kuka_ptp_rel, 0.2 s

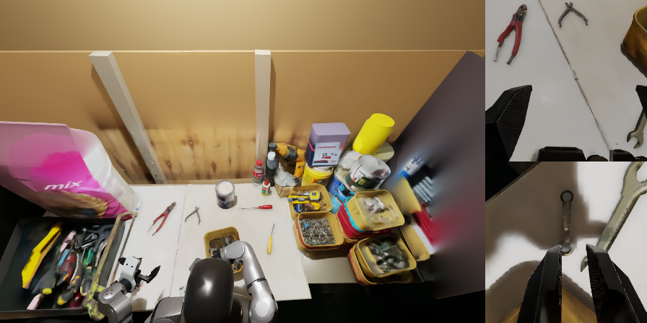R joints -101 4 97 -2 32 44 45, 119 105 47, -13 9 -99, 47 88 2, 17. L joints 23 39 73 -46 -19 72 -79, 160 291 187, 76 -27 -59, -31 -95 4, 82. Camera -50 -61 1051, 66 0 -75, 3 -100 2

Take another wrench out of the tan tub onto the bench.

R: PTP_REL {A1 -5.44, A2 -8.32, A3 -1.90, A4 -4.97, A5 -2.30, A6 -8.27, A7 3.95}
R: GRIP(17.8)
